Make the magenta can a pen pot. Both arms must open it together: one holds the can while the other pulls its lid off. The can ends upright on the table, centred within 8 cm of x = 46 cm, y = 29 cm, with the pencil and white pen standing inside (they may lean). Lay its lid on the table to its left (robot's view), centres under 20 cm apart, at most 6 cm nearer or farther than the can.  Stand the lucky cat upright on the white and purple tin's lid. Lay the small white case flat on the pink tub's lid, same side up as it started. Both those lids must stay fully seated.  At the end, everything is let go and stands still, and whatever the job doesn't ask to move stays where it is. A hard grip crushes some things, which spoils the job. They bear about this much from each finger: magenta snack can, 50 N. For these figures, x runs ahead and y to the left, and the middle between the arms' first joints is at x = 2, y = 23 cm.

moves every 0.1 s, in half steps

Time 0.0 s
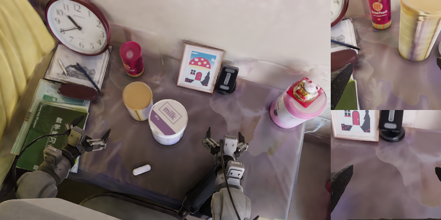C573 R550739305513558580599499485101e530684154 L443736312536556575590501456101e373664180

R485486523500496500500 L508492523499510504500
R472472544499492503500 L516486545500518506500
R471464549501492502500 L514476555504516505500
R469464550503492501500e537514538 L512478551503518508500
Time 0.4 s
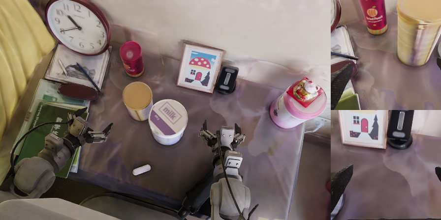C573 R545735312508559580599500489101e533687160 L446734318542558570584504446101e369668188

R462468552501490502500e544514544 L515480552501524508500
R460466555501488502500 L513476559501524508500
R459466556501488502500 L507480555502522510500
R457470556501486502500 L508480552502524510500
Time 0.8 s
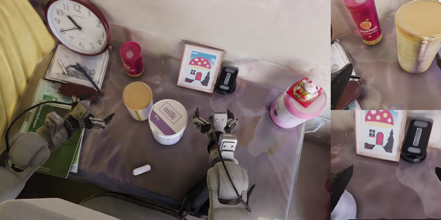C573 R537729323501560580600501497101e540690170 L449731328550561561573508432101e361671204

R457472556501486502500e537512561 L508484550501522508500e456500595
R456476554498486501500e573498565 L506484551501522508500e457492597
R455478553497486499500 L509488542497526510500
R455480553499484498500 L507486542499524509500
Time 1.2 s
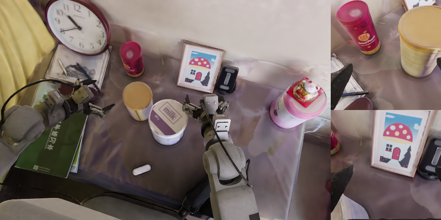C573 R528724334493560579600503507101e553689184 L451727336556565551560511421101e354670223

R450486550499482498500 L504486541499522509500
R448490551497484499500 L503490537497524510500
R450492550497484499500e559474585 L502488540499522509500e475468590
R449494548497482497500 L501488538499522509500e478464587
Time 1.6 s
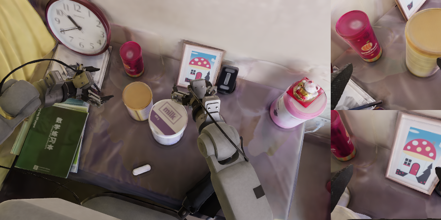C573 R517722343483562577598504519101e565685200 L452725343560569540545513411101e349666240

R449498548497480497500 L503490533499524509500
R447500547497480499500 L502490535499524509500
R447506543497482497500 L500490534499524509500
R442510540497480497500 L498488535499522509500
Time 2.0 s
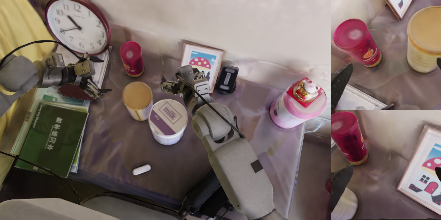C573 R506722352473563573595503532101e569681215 L453723348562573528527513405101e349661255

R442512540497480497500 L497490533497522510500
R446518539497480497500e512468579 L499490532497522510500e512478568
R441522536497478497500e513462583 L497488533498522507500e515480565
R448524534496480495500 L496490531498522507500
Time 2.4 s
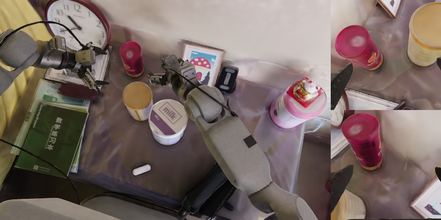C573 R493726359463565566589503546101e570676231 L453721353561578515509512401101e352658268

R445526531496480495500 L495492532497522510500
R443530529496478495500e489468574 L500490528497524510500
R446532528496478495500e490462576 L500488528498522507500
R456532525497482492500 L499490526496520508500
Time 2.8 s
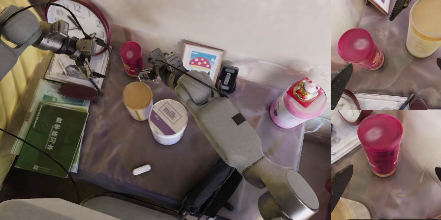C573 R481731365455568558580502560101e567671244 L453719357558582503492510401101e357656279

R464530517498486494500 L498492524496518508500
R468526512497486497500 L499492522498516505500
R479522512497490497500e492472541 L498494518498514505500e516476539
R489510510e499472532 L500498511499508503500e505472526
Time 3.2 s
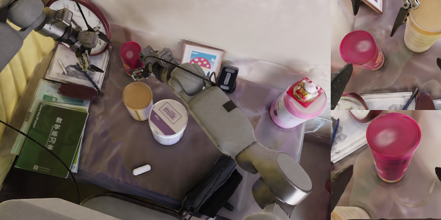C573 R474735367452570553575502566101e564667252 L453718360555583495480507402101e363654287

R498506505 L496496512498514505500
R500502500 L491496516496520508500
L499490522498518507500
Re509480512 L497494516499512504500e515468535
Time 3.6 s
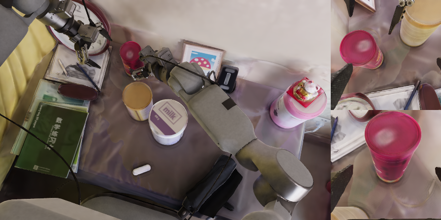C573 R474736367452570553575502566101e564666254 L452717362551585487468505405101e368651294

Re510476516 L498496513498512505500e515460535
L488498515497516510500
L495494517496518508500
L498496513498512505500
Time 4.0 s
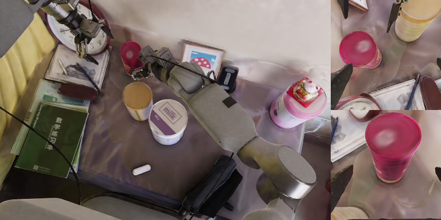C573 R474736367452570553575501566101e565663255 L451716364545587480457501410101e372645301

L499498509e506474517
Re506482511 L497500503e495478508
Re506484511 L491502503
L496502501
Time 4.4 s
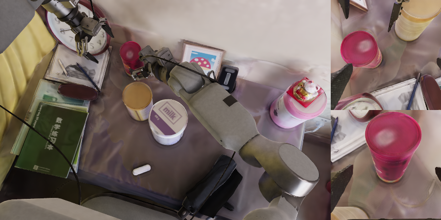C573 R474736367452570553575501566101e566662256 L451716364544587479456500410101e373643303

hold
hold
hold
hold
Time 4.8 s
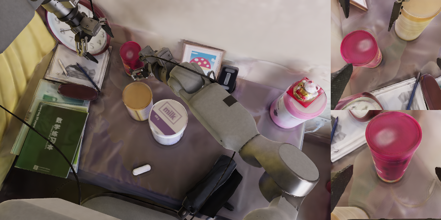C573 R474736367452570553575501566101e566661256 L451716364544587479456500410101e373643303

hold
hold
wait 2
R488516513
R477532525
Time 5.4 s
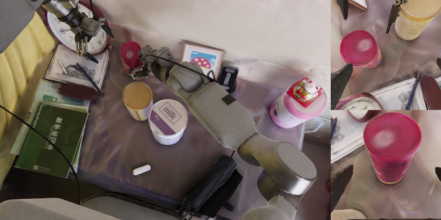C573 R473737369452570553575501566101e563662258 L451716364544587479456500410101e373642303

R469546533
R473552537499498498500 Le492470507
R481548528e452500532 Le490464508
R487538524 L490502502
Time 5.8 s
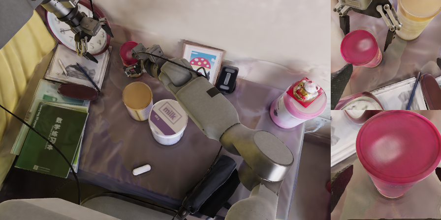C573 R467746375451570552574501567101e554663264 L451716365543588479456500410101e372639304

R490528521
R485526518
R493518511499500498460 Le496474506
R499510503499500498460 Le496476506
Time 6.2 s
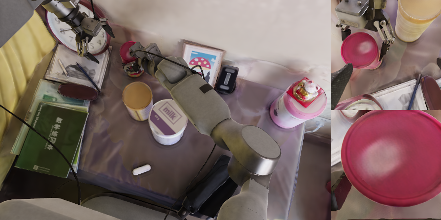C573 R465749378452570553574501567085e548663267 L452716364544587479456500410101e372637304

R502504499500500500460 L492500503
R499502498500500500460
R499504498500500500460
R499504498500500500460
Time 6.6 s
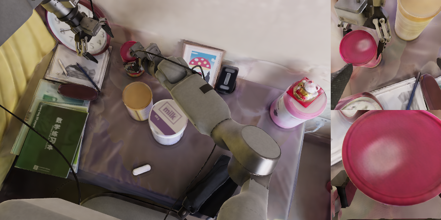C573 R465749378452570553574500567079e549663266 L451716364544587479456500410101e372636304

R501488496500498500490
R503472490500496500490
R506470481500486500490 L524502502
R506474475501476502490 L548506504e525486521
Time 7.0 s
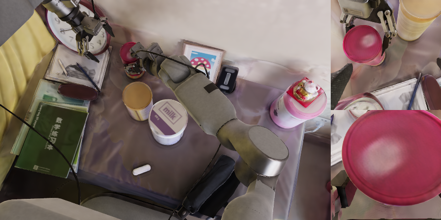C573 R465746374448570548569501572079e552661266 L454716365544587479457501410101e373636305

R514486474502476499490 L561506503e533484526
R515490477501482497490 L546506503
R508490480500484500490 L537504503
R502490487501488502490 L530504502
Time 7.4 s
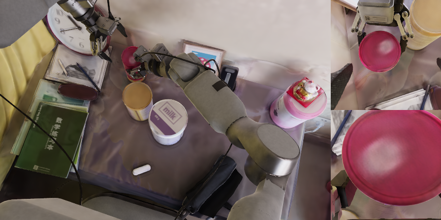C573 R467744369442570541559501581079e556657266 L463717366544587479456500410101e378634309

R507494495502494499490 L524504502
R507496495502494499490 L520504503e515484512
R502494495502494499490 L520502501e513480512
R504496499 L513502502
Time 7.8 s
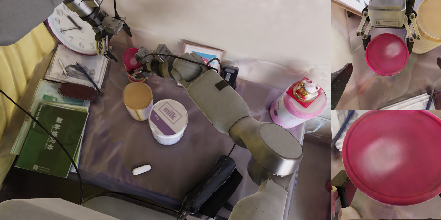C573 R468744368441570539556501583079e558656266 L467717366544587479457500410101e381633311

R503494497500496500490 L515502501
R501494496 L517502500
R504494499502496499490 L517502500
R502496499 L511502500
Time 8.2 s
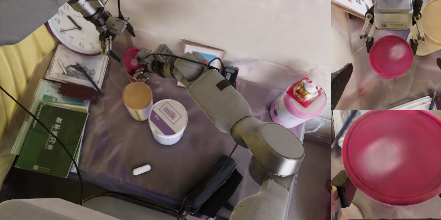C573 R468744367440571538554501584079e558656266 L469718366544587479456500410101e383633311

R501496502 L506500500e504488505
R499496503 Le501488504
R499496503
R499496503
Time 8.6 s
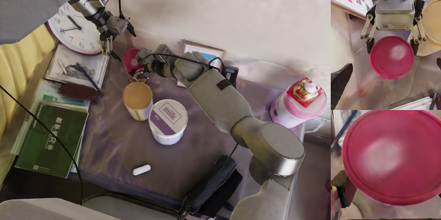C573 R468744367440570538553500585079e558656266 L470718366544587479457500410101e384632312

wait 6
L508524497500502500500
L513546495
L509558490
L504556492
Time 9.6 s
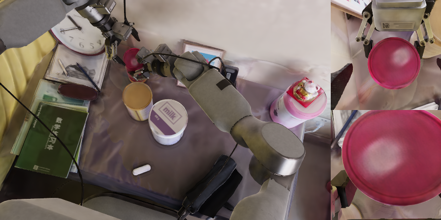C573 R468743367440570538553500585079e558656266 L473725366544587479455501411101e386634312

L504546494
L504540494
L499524498500500500460
L497510499500500500460
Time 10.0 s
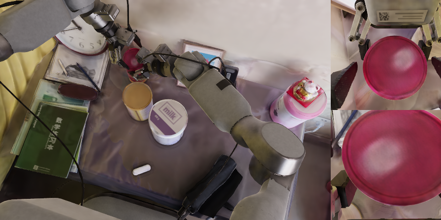C573 R468743367440570538553500585079e558656266 L474731365544587479455501411086e388637312

L496504499500500500460
L496504501500500500460
L496504501500500500460
L496504501500498500460
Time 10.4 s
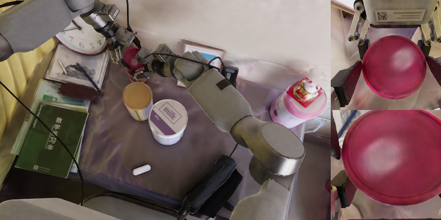C573 R468744367440571538553500585079e558656266 L474731365544587479455501411081e388637312

L496494501
L496482501
L493468505e491474503
R505502502 L492458507e489468506
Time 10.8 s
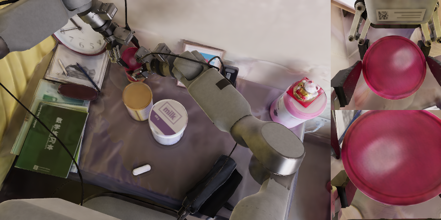C573 R466741367438569538552500585079e558655267 L472729365544587479456500410081e387635312

R509510501 L489454510
R516518496 L485452512
R524524496496502495490 L493462511
R515512499 L498484507
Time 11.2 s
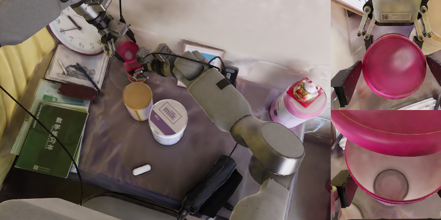C573 R468743367439570537553501585079e558655267 L470722367544587479456501410081e385631313

L503496497
L504496499
L504496499
L502496499
L502496499
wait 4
R512500504500492500490
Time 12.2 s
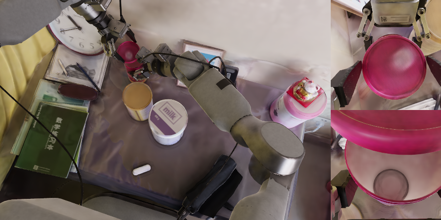C573 R468743367438570536551501586079e557655267 L470722367544587479456501410081e385631313

R524500506500482500490
R550502509500474500490
R566504506499468498490
R578510491501470496490
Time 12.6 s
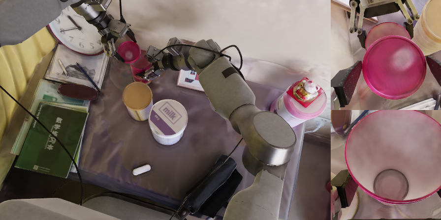C573 R475743365431569521531502595079e553652272 L470722367544587479456501410081e385631313

R575508477501472497490
R553508476499482498490
R545508473501482497490
R544504456502472499490
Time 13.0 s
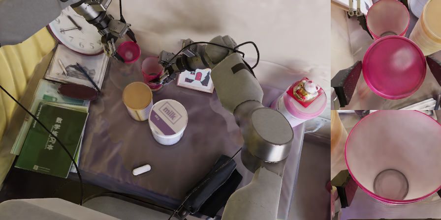C573 R485744357429570508512501599079e552651273 L470722367544587479456501410081e385631313

R540508470499482498490
R532508476499486498490
R521506465500480500490
R522508466500482500490
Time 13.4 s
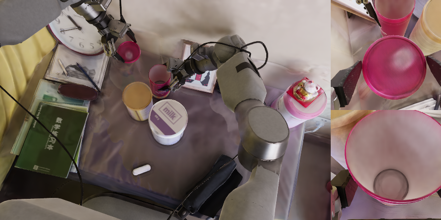C573 R491745350429570498498501600079e550651274 L470722367544587479456501410081e385631313

R516510473500490500490
R509512478500494500490
R507512478500494500490
R506510481498494501490
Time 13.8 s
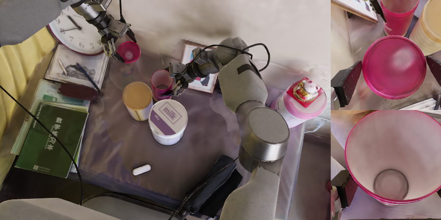C573 R493747346429570494492500600079e551651273 L470722367544587479455501410081e385631313

R504506488
R502506495
R499508492
R500512487
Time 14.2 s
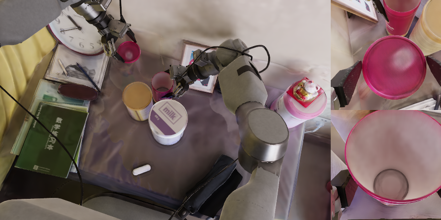C573 R493748344429570493491501600079e551652273 L470722367544587479455501410081e385631313

R502512487
R501506491499500498514
R501504496500500500510
R501502497500500500508
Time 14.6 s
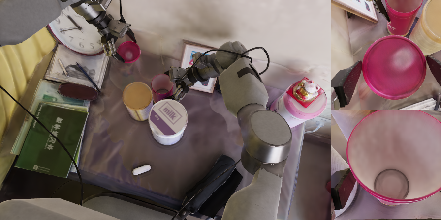C573 R493749343429570493490500600087e552652272 L470722367544587479455501410081e385631313

hold
hold
hold
hold
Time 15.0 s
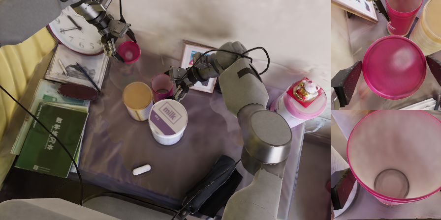C573 R493749343429570493491501600088e553652272 L470722367544587479455501410081e385631313

hold
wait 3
R515488501 L496526495500498500490
R533476503 L493552492500496500490
R548456510 L488568485499494503490
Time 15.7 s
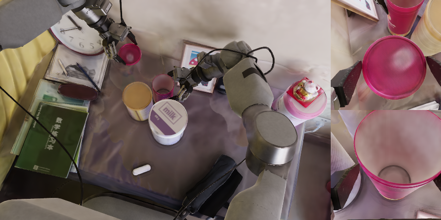C573 R498747342429570493491501600088e556651271 L470727366545587480457502410081e384633312

R547444513 L484568487497494503490
R533452509 L488550490
R534456500501514502500 L490552489499496503490
R542452491501526504500 L490558491501494502490
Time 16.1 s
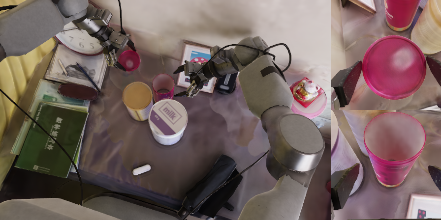C573 R507738344429570499499501600088e566645266 L469737365545587482460502408081e385638311

R538460488503518503500 L489552487
R524458485504520505500 L489556487498496501490
R526452484503530508500 L490566489498494501490
R549452478502536506500 L486578484499492503490
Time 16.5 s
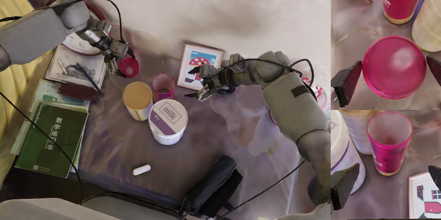C573 R517731342429568515521500598088e584640251 L467748363546587483464502407081e385642309

R541452479502534506500 L486576484499492503490
R533450475503532508500 L485576482499494503490
R539452477503534508500 L486576484499494503490
R540454477502534506500 L486570486
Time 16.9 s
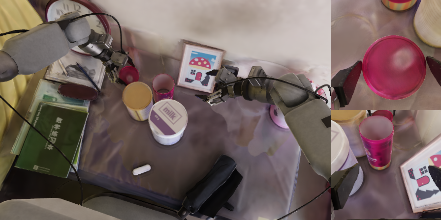C573 R528722338433565536547500588088e596635232 L466761361546587485467501405081e387648307

R537456478502532506500 L488560490498496501490
R516470486503518503500 L490538495
R514476486501516504500 L492528496
R517472489501520504500 L497522499
